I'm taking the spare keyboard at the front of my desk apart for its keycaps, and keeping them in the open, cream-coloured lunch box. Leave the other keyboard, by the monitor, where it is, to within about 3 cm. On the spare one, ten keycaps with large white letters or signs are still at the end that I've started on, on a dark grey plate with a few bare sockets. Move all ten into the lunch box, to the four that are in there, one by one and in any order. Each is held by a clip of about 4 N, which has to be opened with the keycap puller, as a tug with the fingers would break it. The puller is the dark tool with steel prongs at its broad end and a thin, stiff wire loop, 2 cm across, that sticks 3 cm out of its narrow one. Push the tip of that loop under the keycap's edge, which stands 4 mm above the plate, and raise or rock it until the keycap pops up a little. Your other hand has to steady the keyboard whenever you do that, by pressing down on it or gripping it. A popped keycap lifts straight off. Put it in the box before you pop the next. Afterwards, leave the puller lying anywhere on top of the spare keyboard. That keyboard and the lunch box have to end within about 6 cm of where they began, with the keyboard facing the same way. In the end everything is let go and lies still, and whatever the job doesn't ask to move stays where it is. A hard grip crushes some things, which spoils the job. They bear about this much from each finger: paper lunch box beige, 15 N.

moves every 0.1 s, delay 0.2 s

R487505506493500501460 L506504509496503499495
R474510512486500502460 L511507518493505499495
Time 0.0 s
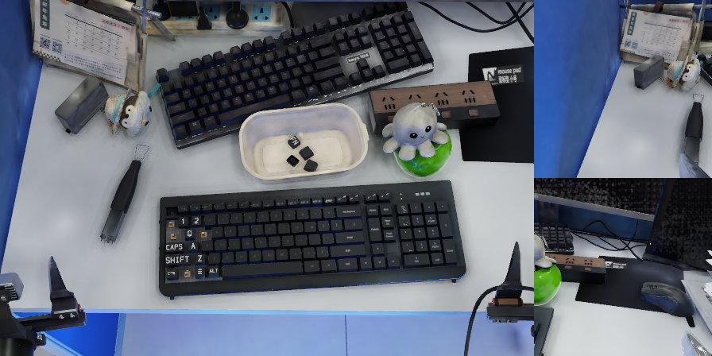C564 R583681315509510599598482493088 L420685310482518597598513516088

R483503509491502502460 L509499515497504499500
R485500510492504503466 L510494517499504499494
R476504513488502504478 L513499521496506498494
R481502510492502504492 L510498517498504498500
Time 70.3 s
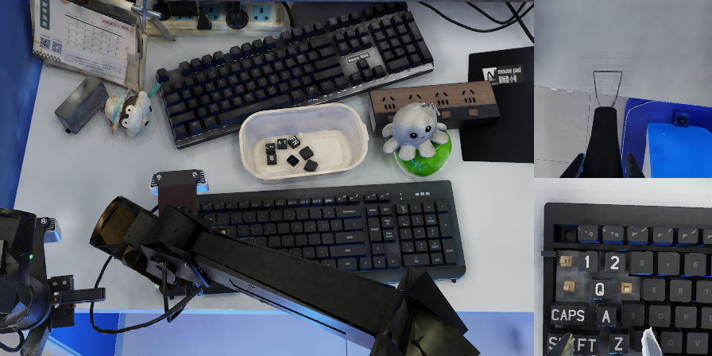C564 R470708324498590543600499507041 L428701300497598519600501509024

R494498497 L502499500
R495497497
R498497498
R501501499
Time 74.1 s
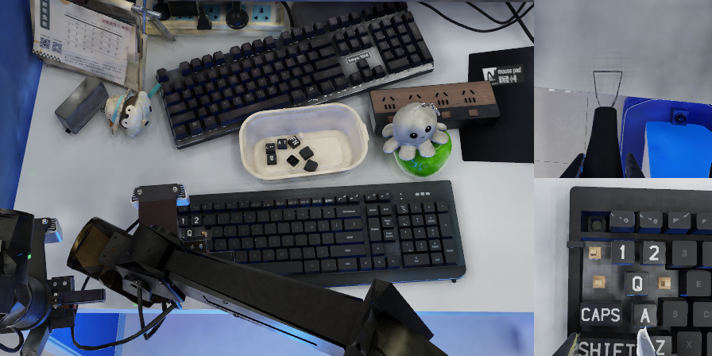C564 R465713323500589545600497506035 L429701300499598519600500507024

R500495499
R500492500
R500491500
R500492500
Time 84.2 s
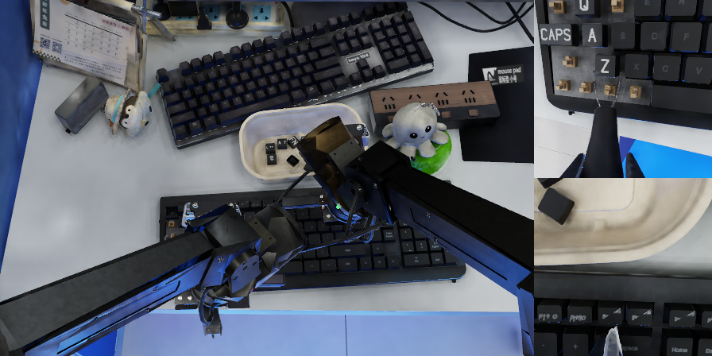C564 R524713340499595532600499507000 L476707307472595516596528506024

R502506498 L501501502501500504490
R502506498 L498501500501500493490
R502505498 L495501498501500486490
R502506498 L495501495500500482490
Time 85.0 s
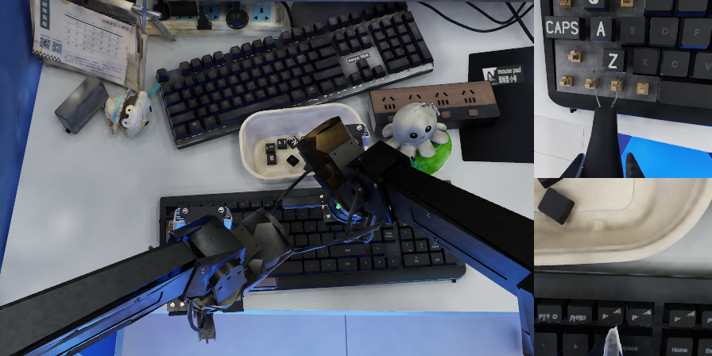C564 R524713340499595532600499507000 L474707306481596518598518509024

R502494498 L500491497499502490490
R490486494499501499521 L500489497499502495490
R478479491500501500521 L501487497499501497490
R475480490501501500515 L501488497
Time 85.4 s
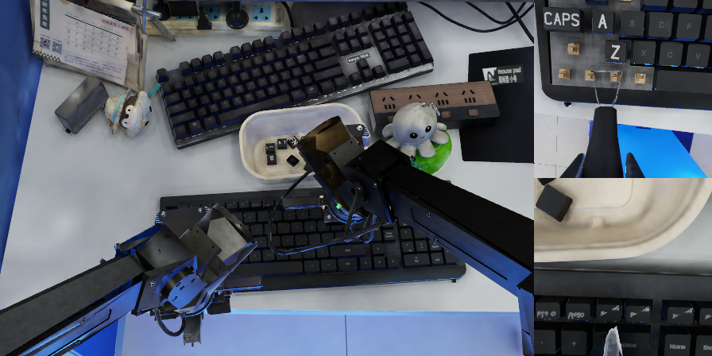C564 R523712340499595531600499507003 L473705305497598519600502509024

R475491488 L489492497
R472499488501502498500 L476497496
R467502486502502498500 L469499495
R480500492502502499500 L481499496
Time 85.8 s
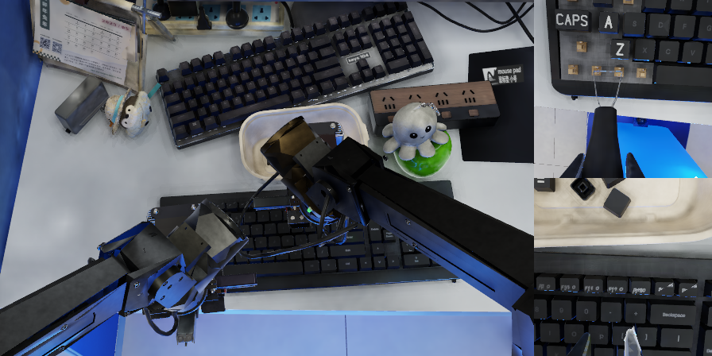C564 R513706336498595532600499508021 L471701304498598519600500509024

R480499493502502499500 L482499496
R475499493503502499500 L477500496
R466500488503501499500 L471500496
R479500491 L482500497
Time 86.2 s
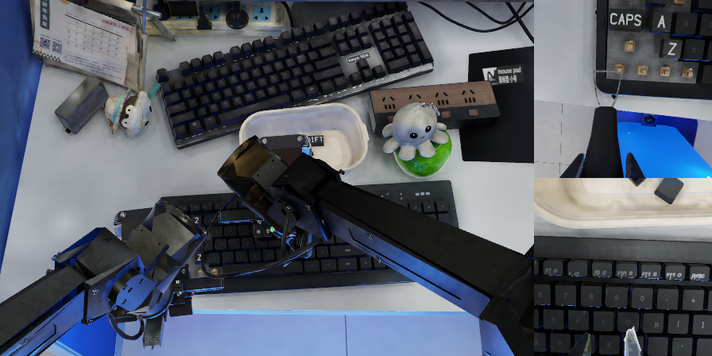C564 R502707333499594534600499507021 L461701303498598519600500510024

R481499493502503499500 L482500496499503500490
R475499492503503499500 L476500496
R467500488503502499500 L471499496
R479500490 L482500496
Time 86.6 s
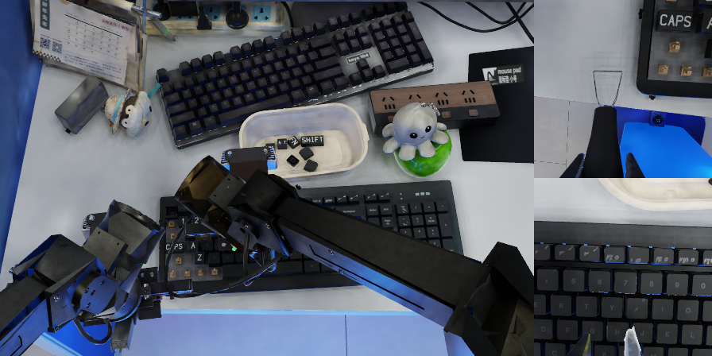C564 R491707329498593536600499507021 L452701302498598519600500510024

R485499494502502498500 L486500496499503499490
R484498496503502498500 L485500497
R482499493503501499500 L483500497
R485500492 L487500497
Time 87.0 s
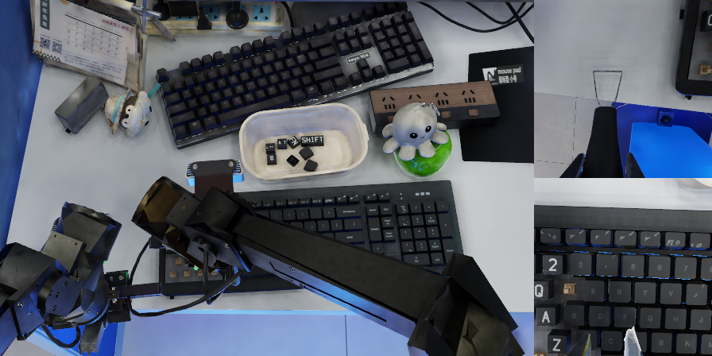C564 R482707326498593537600499507021 L445701301498598519600500509024

R489499496 L490500497
R492499498502502498500 L493500497
R494499498 L495500498
R498499498 L498500498
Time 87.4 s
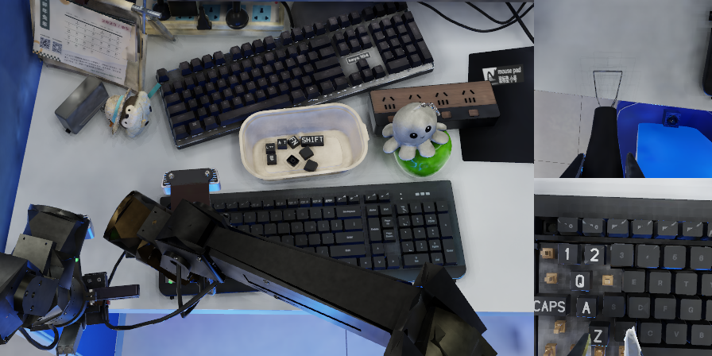C564 R475708324498592539600499507021 L438701301497598519600501509024

R501502499
R501504500
R500506500
R500507500
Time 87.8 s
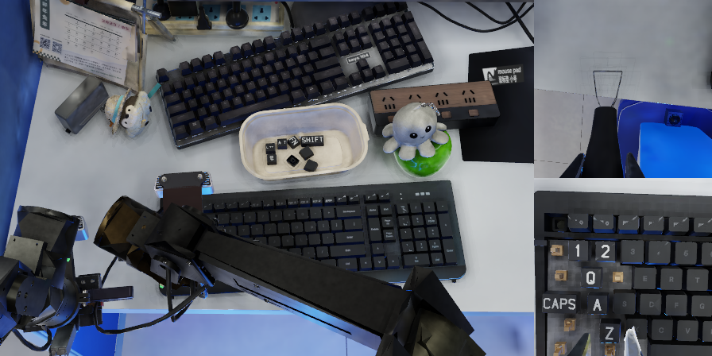C564 R473708323499592539600498507021 L436701300497598519600501508024

R500504500
hold
hold
hold
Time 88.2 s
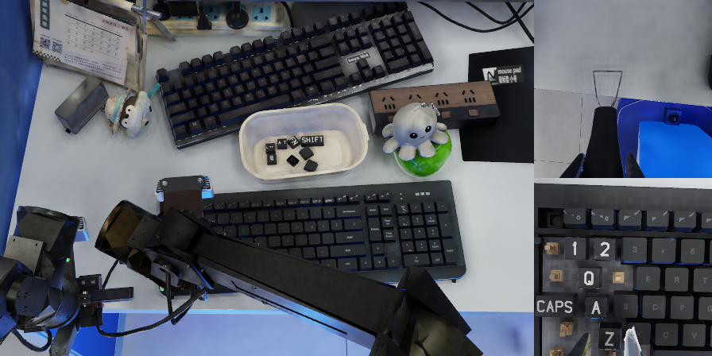C564 R473710323500592539600498507021 L437701300498598519600500508024

hold
hold
hold
hold
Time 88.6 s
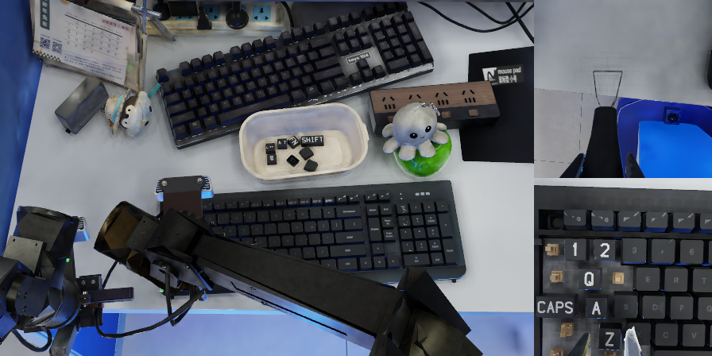C564 R473710323500592540600498506021 L437701300499598519600500507024

hold
R501505501
R502509502
R501509502
R500506502
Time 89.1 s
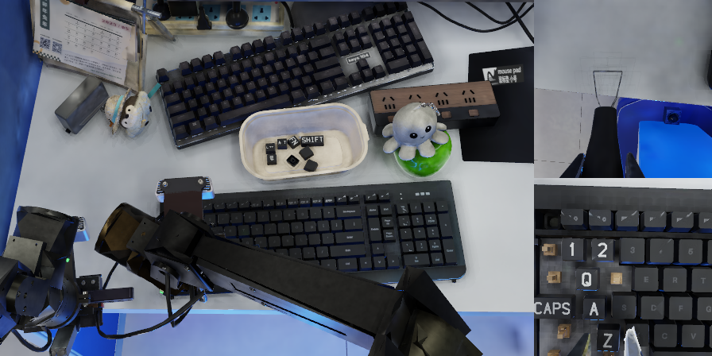C564 R473711323501591540600497506021 L437701300499598518600500508024

R499503502
R499501502
hold
R500499502
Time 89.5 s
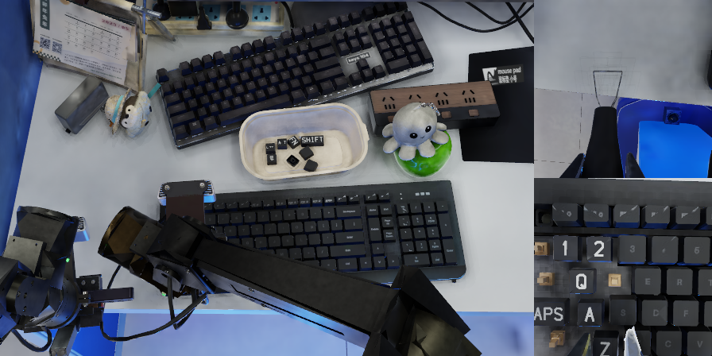C564 R473714323501591540600497506021 L437701300499598518600500508024

R500499501500500500490
R500498501500500500490
R500498501500500500493
hold
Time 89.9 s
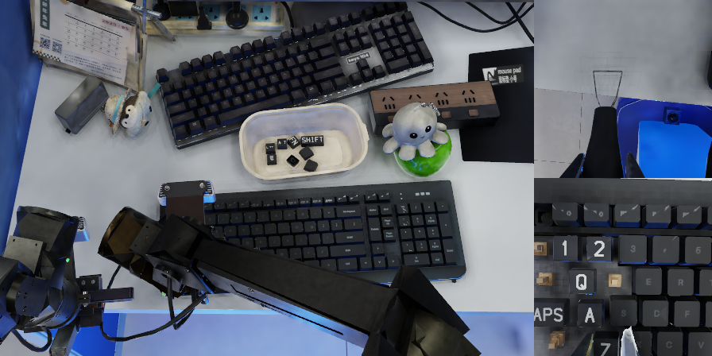C564 R473714323500591540600497506016 L437701300499598518600500508024

R501498501
R501497501500500501500
R501496500500500501506
R500493500
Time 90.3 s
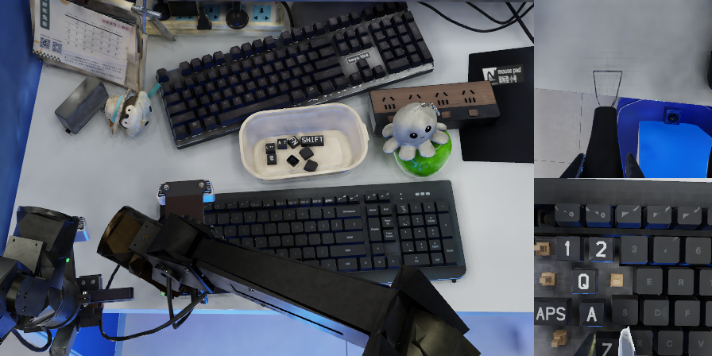C564 R473713323500592540600497506015 L437701300499598518600500508024

R500489500
R500486500
R500489500
R500492500
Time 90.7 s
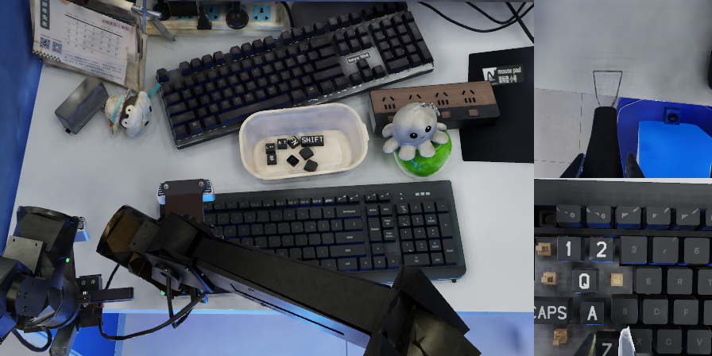C564 R473712323500592540600497506015 L437701300499598518600500507024

R500494500
R499495498
R499495498
R499495499
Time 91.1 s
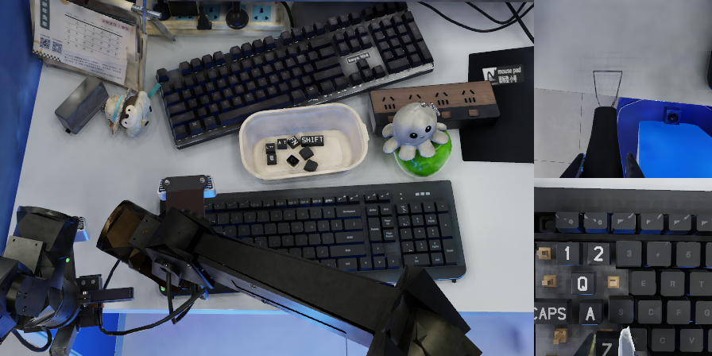C564 R474711323501592540600497505015 L437701300499598518600500507024

R499497499
R499499498
hold
hold
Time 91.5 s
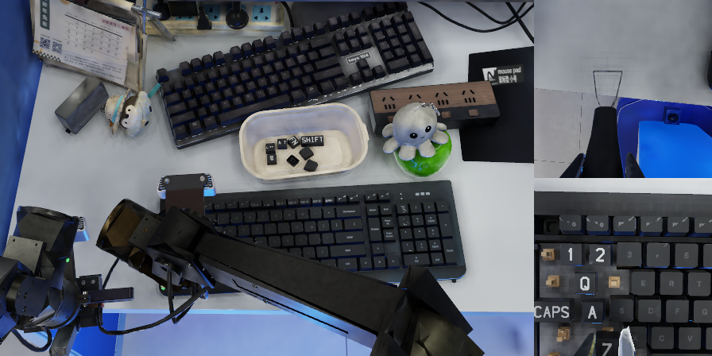C564 R473710323500591540600498505015 L437701300499598518600500507024

hold
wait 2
R510488514
R520476529499499499500
R525479537
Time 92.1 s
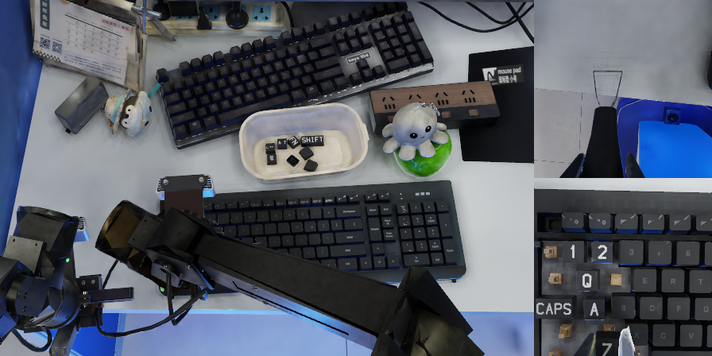C564 R473710323500592540600497506015 L437701300499598518600500507024

R525490535499500500500
R521499530497499500500
R512501519
R512500521
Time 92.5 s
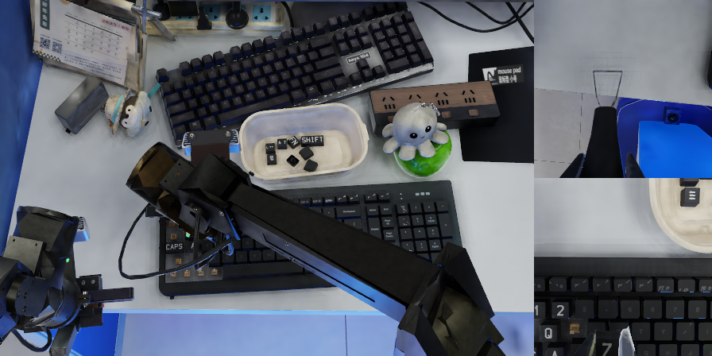C564 R483703336501592539600497504015 L437701300499598518600500507024

R514501524498498500500
R519500531
R516503523
R514504521497499499500
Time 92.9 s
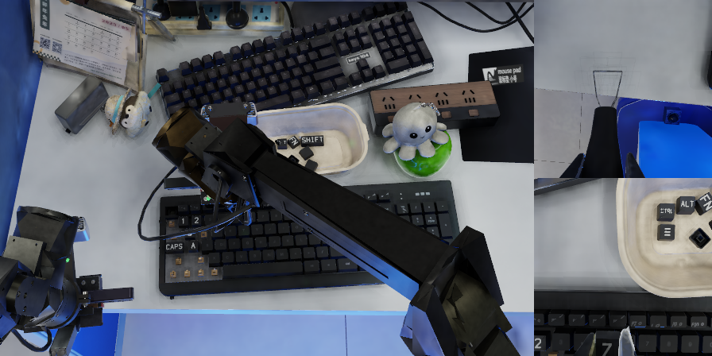C564 R488702346500592538600498505015 L437701300499598518600500507024

R513503523497498500500
R521503530497499500500
R517503522
R514511519497499499500
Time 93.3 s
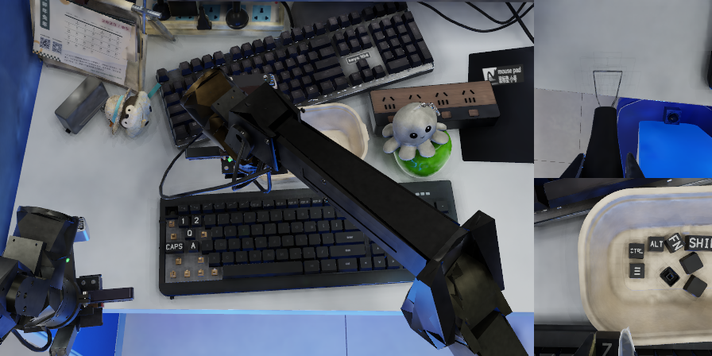C564 R494701355500593536600498505015 L437701300499598518600500507024

R510517518497498500500
R513519519497498500500
R509520513
R500519506
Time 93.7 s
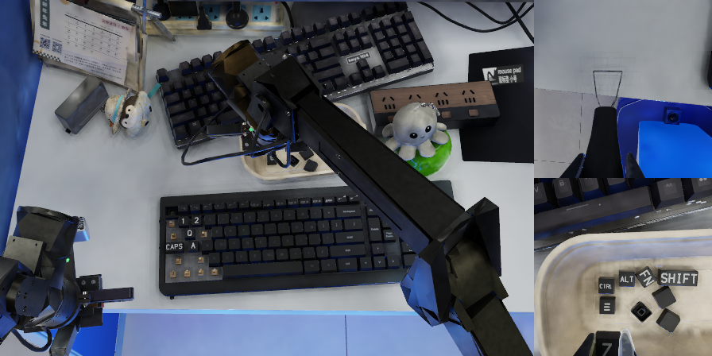C564 R501704364500594534600498505015 L437701300499598518600500507024

R494519501
R495516501
R497514502
R497508502
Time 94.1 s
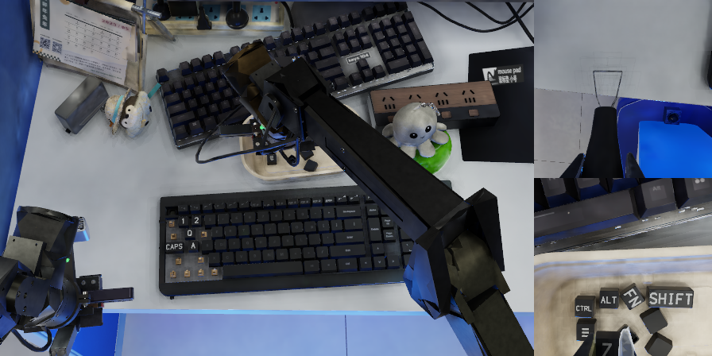C564 R503710366501594533600497506015 L437701300499598518600500507024

R497506502
R498508501
R498508502
R497507502
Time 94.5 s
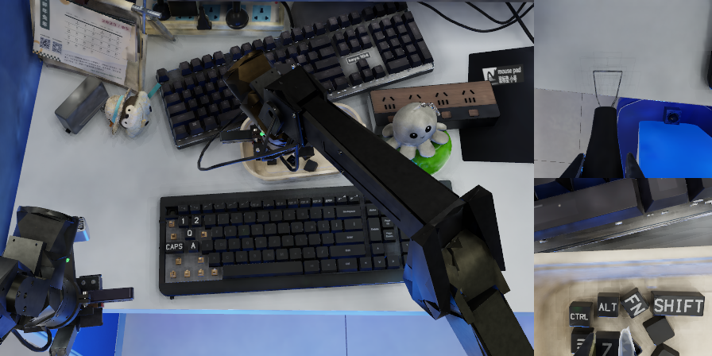C564 R503714366501595533600497506015 L437701300499598518600500507024

R497505502501500501514
R498504502500500501507
R498502502
R498502501
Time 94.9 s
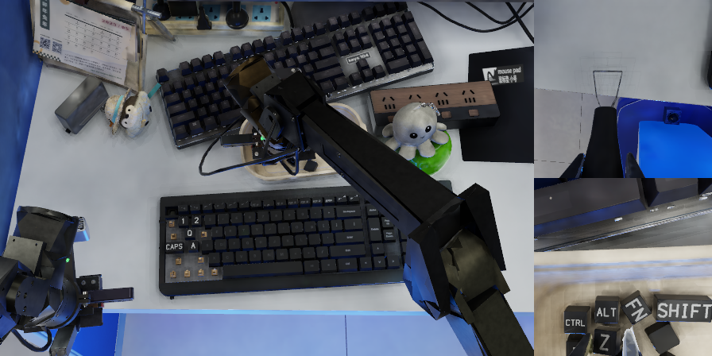C564 R503716366501594533600497506021 L437701300499598518600500507024

R498502501
R498502501
R498502501
R499502501
hold
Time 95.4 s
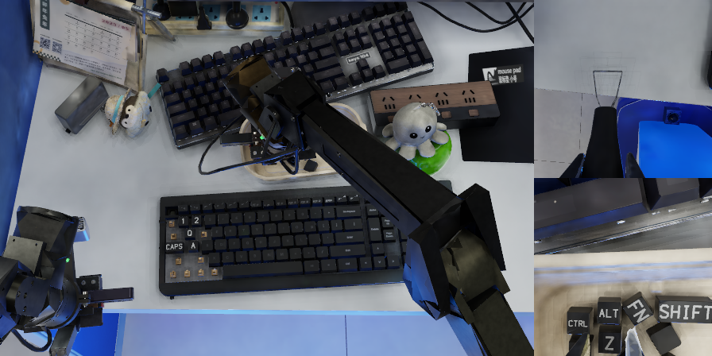C564 R502716366500594533600498506022 L437701300499598518600500507024

hold
hold
R500485500
R501470500
R502468498
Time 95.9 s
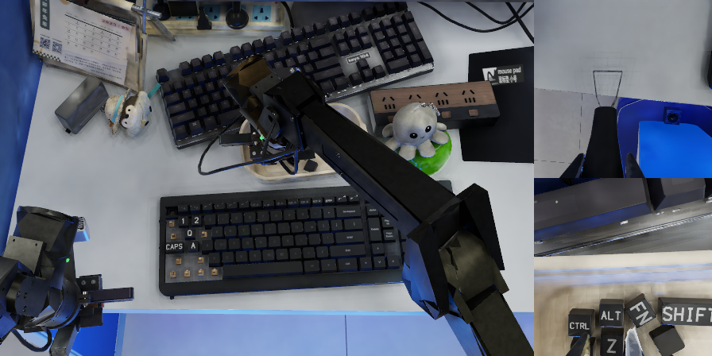C564 R502716366500594533600498506022 L437701300499598518600500507024

R509479488499500499495 L514500505
R516489480498500498495 L528500509
R517486479 L536499513
R509485489 L523499510502497500490
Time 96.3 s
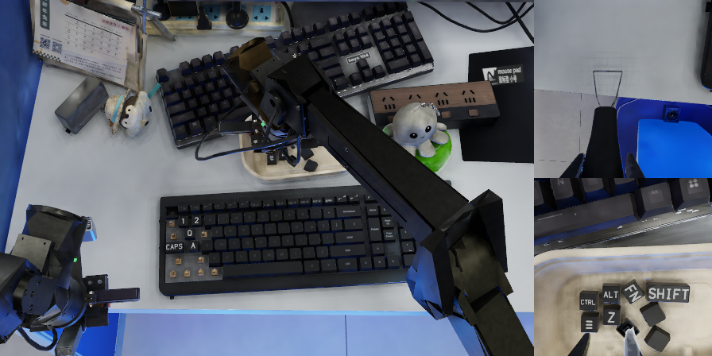C564 R504707364500595532600498506019 L440701301499599517600500505024

R511491487501500501493 L522499510502497500490
R516498481500500500493 L528499512
R520497477 L536499514
R512495487 L524499510
